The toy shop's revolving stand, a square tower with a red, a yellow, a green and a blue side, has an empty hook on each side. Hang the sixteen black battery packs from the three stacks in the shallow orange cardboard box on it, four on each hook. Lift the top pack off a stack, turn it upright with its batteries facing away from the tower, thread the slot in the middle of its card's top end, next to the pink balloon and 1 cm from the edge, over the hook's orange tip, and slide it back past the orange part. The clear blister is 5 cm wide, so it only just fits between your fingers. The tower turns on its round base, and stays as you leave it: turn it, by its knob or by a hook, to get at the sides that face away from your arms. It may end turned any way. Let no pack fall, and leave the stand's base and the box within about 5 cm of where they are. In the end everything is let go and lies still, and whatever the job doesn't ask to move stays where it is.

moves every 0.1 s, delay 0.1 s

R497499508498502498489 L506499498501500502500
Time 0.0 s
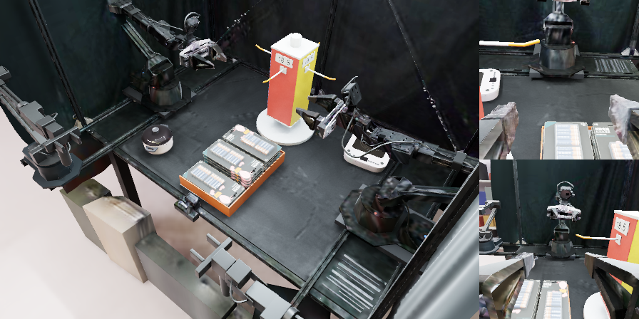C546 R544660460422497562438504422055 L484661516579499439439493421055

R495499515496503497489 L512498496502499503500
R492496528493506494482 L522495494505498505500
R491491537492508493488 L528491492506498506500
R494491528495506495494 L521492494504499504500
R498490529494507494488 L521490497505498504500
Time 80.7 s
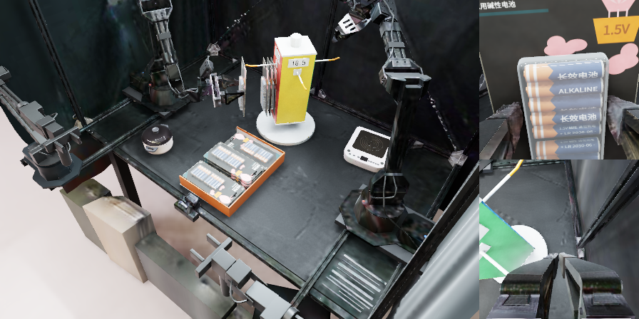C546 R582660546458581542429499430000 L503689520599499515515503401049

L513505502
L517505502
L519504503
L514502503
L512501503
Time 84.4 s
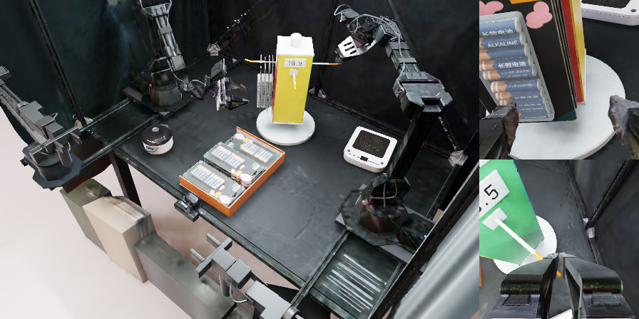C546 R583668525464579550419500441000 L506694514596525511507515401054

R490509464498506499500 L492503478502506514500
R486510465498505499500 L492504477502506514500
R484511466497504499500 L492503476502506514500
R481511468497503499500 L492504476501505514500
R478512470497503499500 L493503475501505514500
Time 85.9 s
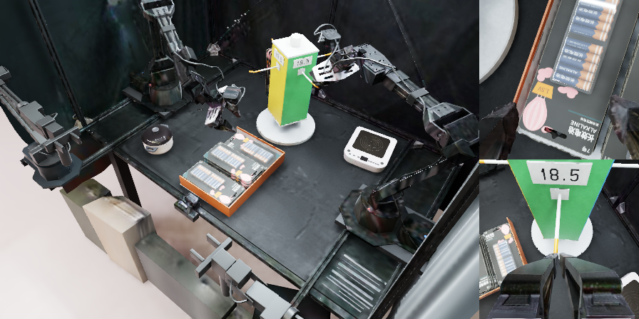C546 R561667492471578555410498456000 L498702487565576501473524407054

R482514497497499496500 L497505478501505513500
R483514498497499496500 L497504478501505513500
R483514498497499496500 L497504478500505513500
R485515499496499497500 L498504479500505514500
R486515500496499497500 L498503479500505513500
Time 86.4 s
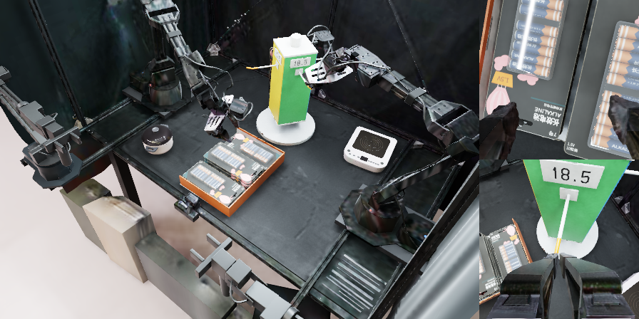C546 R556667490471578556410498457000 L496706478547588500461521410054

R487515500496499496500 L499503480500505513500
R493510498496499496500 L498504480500506513500
R501504495497498496500 L499504481500506513500
R508499494497498497500 L499503482500505513500
R513494494497498497500 L499502483500505513500
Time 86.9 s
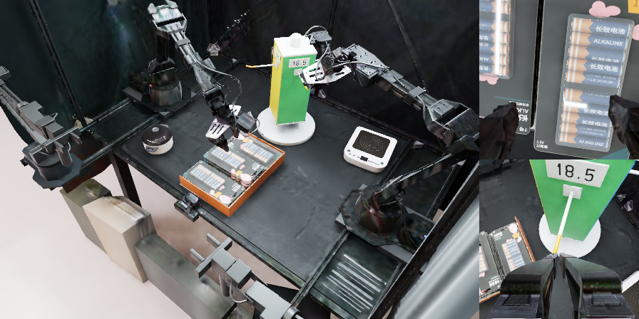C546 R555666488472579554410498456000 L494711470525597501449514415054

R521488496498499498500 L499502484500505513500
R524483497 L500501486499505512500
R517489500 L502499490499503508500
R514491501 L502499492499503507500
R513492501 L501497492498504506500
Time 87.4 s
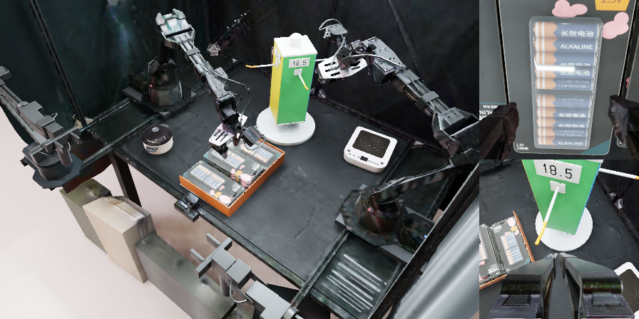C546 R563659484471579553411498455000 L493714466506600503442506419054

R514492501 L501497492498504506500
R511494502 L502496493498503504500
R507498504 L504499496498501502500
R504500505 L505501497
R504501505 L505502498
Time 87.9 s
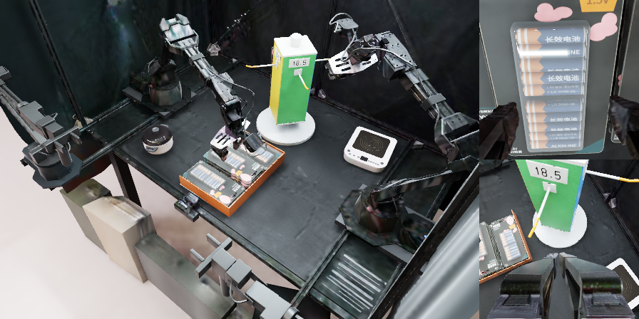C546 R569654482471579554411498455000 L492717464498600504438502421054

R503502505498500498500 L505502498497501499500
R503501505 L504502498497501499500
R503502506 L503504500
R502502506 L502504500
R501504506498500498500
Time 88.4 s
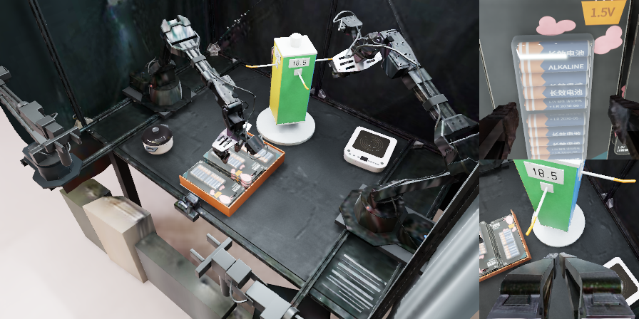C546 R571653482471579554411498455000 L494719464498600503438501421054

R499505507 L502498500
R498505507 L502497500
R498505507 L502497500
R498506507498500498500 L501497500
R499506506 L501496500
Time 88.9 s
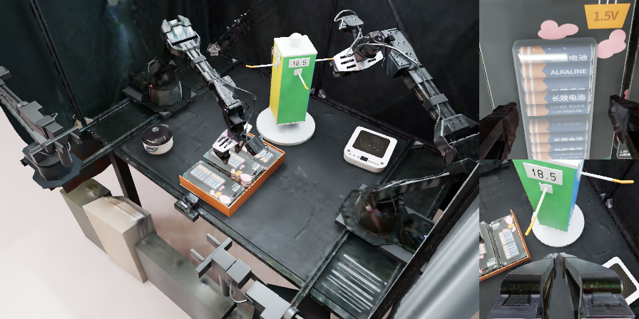C546 R571652482471579554411499454000 L494720464498600502438501422054

R498504504 L500496499
R499502502 L500496500
L500496500
L500496500
L501497499
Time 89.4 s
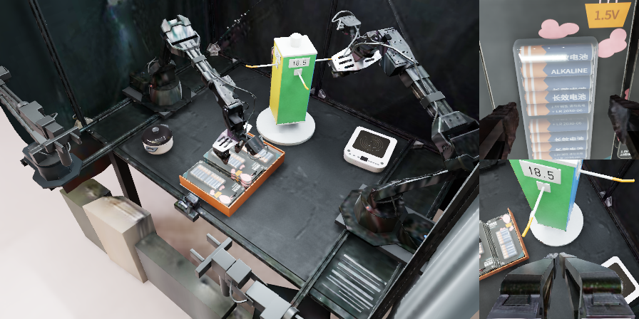C546 R571654483473580553411499455000 L494720464498600502438500422054

L501498499
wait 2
L504500499
L506500499500502499500
L506501499
L504501499
L502504499
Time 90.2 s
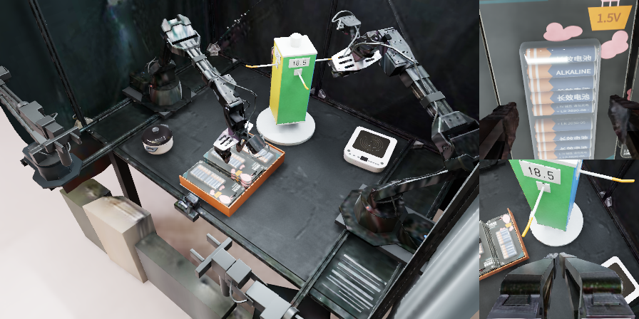C546 R571654483473580553411499455000 L495719464499600501437500422054

L502507499
L502510499
L501513500
L501515501
L500516502
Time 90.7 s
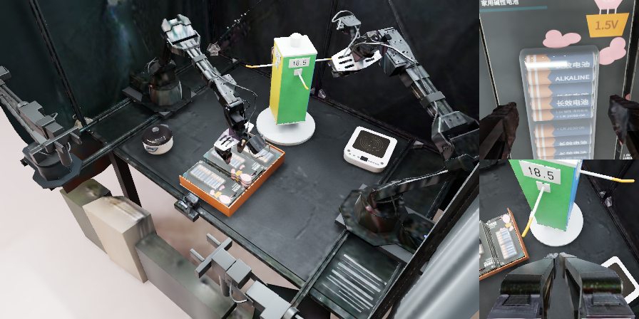C546 R571654483473580553411499455000 L496719463500600500437500422054

L499517502
L499515503
L499513503
L499512503
L499511503
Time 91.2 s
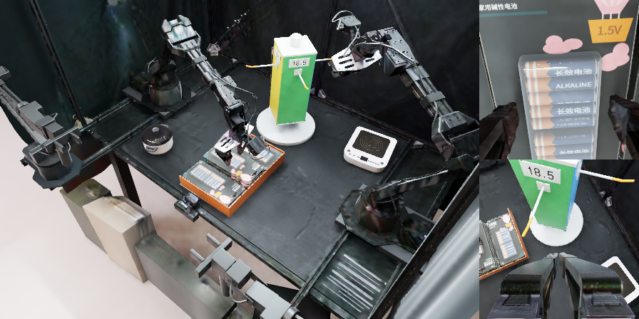C546 R571654483473580553411499455000 L496721463500600500437500422054

L499511502
L499511502
L499508502
L499505501
L500502501
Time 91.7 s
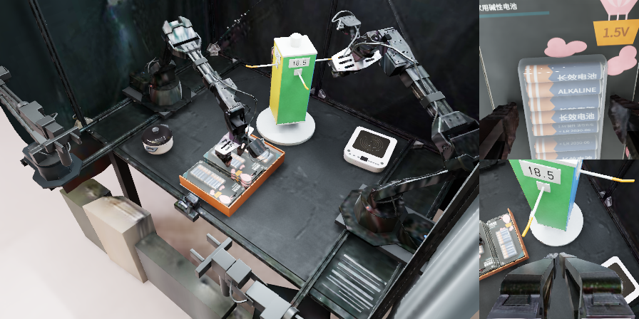C546 R571654483473580553411499455000 L496723464499600501437501422054

hold
hold
hold
L500500500500500500482
L500500500500500500482
L500500500500500500488
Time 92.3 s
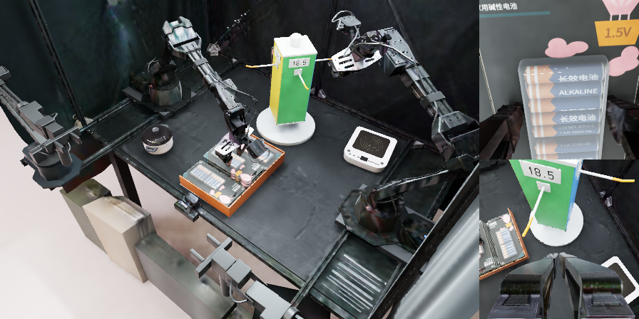C546 R571654483473580553411499455000 L496724464499600501437501423049

L500500500500500500488
L500500500500500500488
L500494500
L500487500
L500476500
L502463498
L503459499497497493490
L502459501495495486490
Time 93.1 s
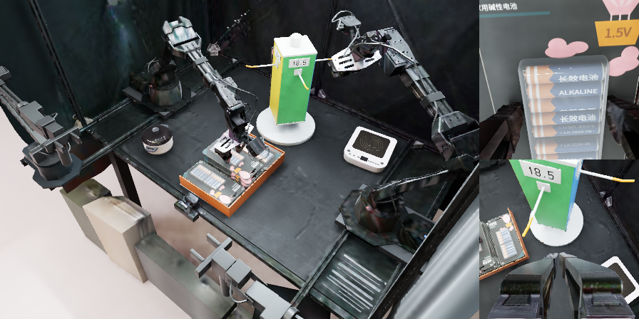C546 R571654483473580553411499455000 L495720465498600505437502422049

L500465506494493481490
L496472509495492479490
L494474513495492478490
L495475516495492477490
L495476519495493477490
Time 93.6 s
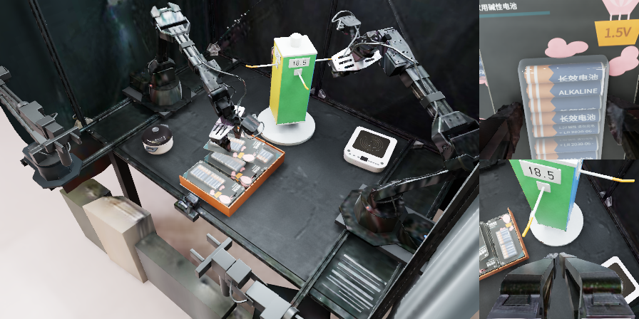C546 R571654483473580553411499455000 L496709470524597501450514415049

L496476520495493477490
L496478522495493477490
L496478523495493477490
L496480524495493477490
L496481525496494478490
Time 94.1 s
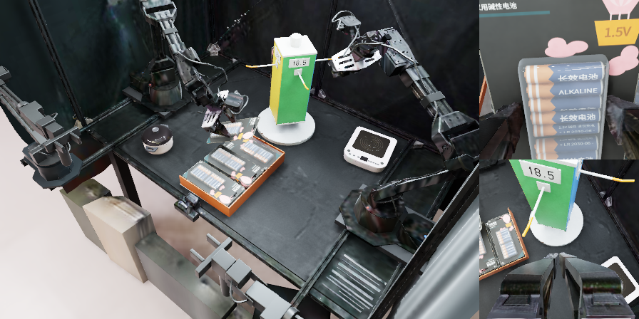C546 R571654483473580553411499455000 L494702481555584502469522408049

L497481526496494477490
L497482527496494477490
L498484527496494477490
L499486528496494477490
L500487528497494477490
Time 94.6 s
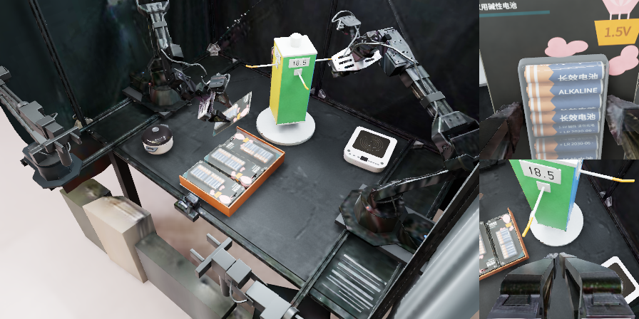C546 R571654483473580553411499455000 L493695493578562504488522403049

L500488528497494477490
L502489527497494477490
L503490527496494477490
L505490526496494477490
L506491525496494477490
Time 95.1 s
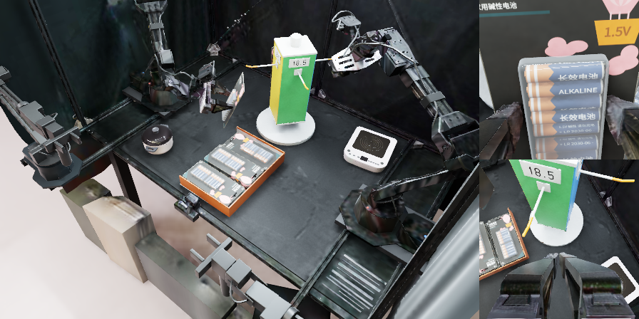C546 R571654483473580553411499455000 L493691507593534511506515401049

L507493523497494478490
L507496519498495480490
L506497515499496485490
L508498510500497490490
L508499506500498493490
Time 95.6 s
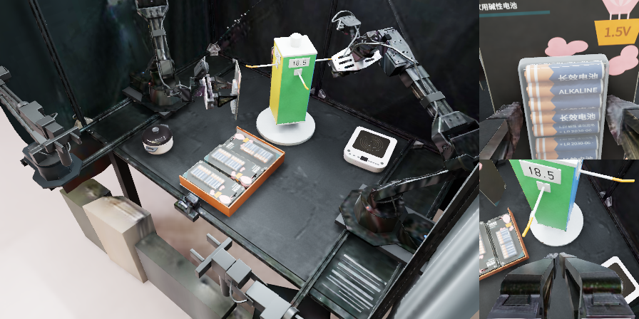C546 R571654483473580553411499455000 L496689515598510517516505401049

L509500505501499495490
L508501504501499496490
L508501504501499496490
L508501504501499496490
L507501504501500496490
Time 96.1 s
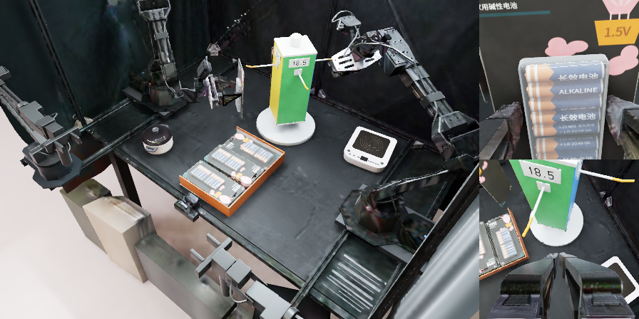C546 R571654483473580553411499455000 L500688517598504519519502402049

L504501502
hold
hold
hold
hold
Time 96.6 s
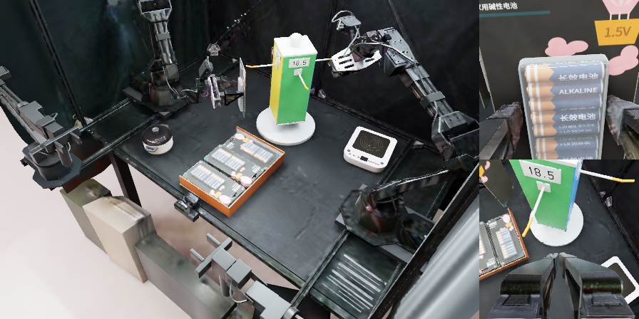C546 R571654483473580553411499455000 L501688518598502519519502402049

hold
hold
hold
hold
L503499501
L506500502
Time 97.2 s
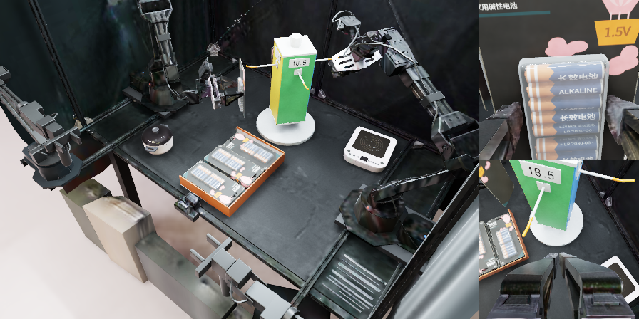C546 R571654483473580553411499455000 L501688518598500519519502402049

L510501502
L512502502
L513502501
L514503501
L518502500
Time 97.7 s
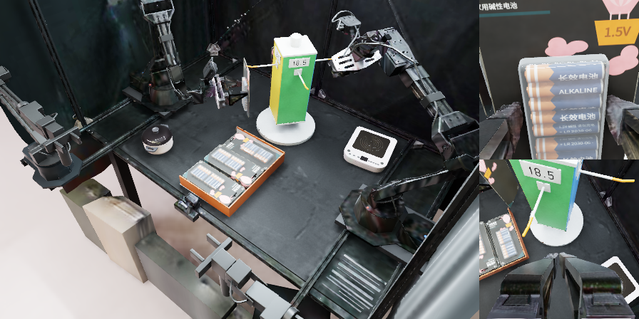C546 R571654483473580553411499455000 L505689519598500519519503402049

L521502500
L529500502
L533499503
L529497502
L524498501
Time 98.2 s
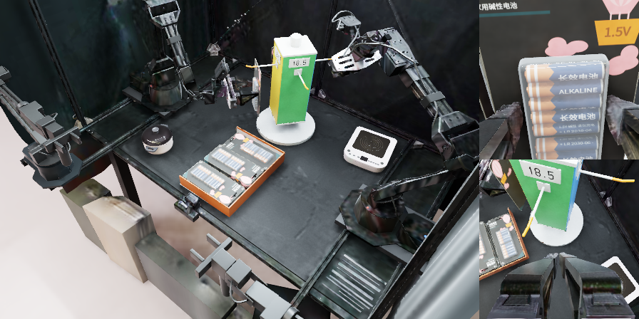C546 R571654483473580553411499455000 L515691522598501519519504402049

L520498499
L519498500
L516498500
L514498500
L512498500
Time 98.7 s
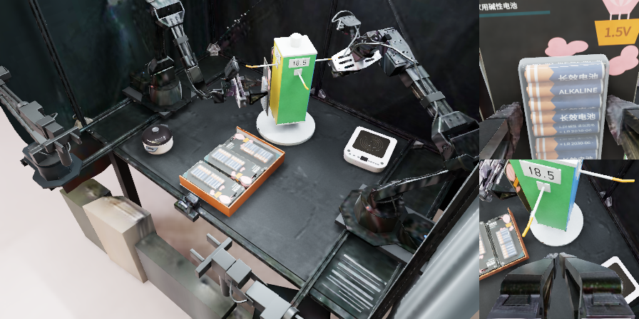C546 R571654483473580553411499455000 L523691523598501519519504402049

L511499500
L511499500
L511499500
L509499500
L506498499
